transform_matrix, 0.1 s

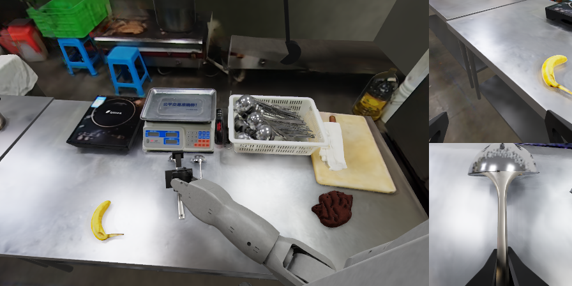R 608 -239 30, 57 -24 -79, -56 -81 -15, 9. L 447 245 174, 93 0 -37, 0 -100 0, 89. Base. Head -47 50. Camera 184 -5 794, 44 -48 -76, -73 -68 1
right matrix: 0.604 -0.559 0.568 0.608 -0.527 -0.815 -0.242 -0.239 0.598 -0.154 -0.787 0.030; gripper: 0.009
left matrix: 0.366 -0.003 0.930 0.447 0.000 -1.000 -0.003 0.245 0.930 0.001 -0.366 0.174; gripper: 0.089
base: 0.000 0.000 0.000
head: -0.816 0.873

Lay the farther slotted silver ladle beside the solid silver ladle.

right gripper: 0.038
left matrix: 0.366 -0.003 0.931 0.447 0.000 -1.000 -0.003 0.245 0.931 0.001 -0.366 0.174
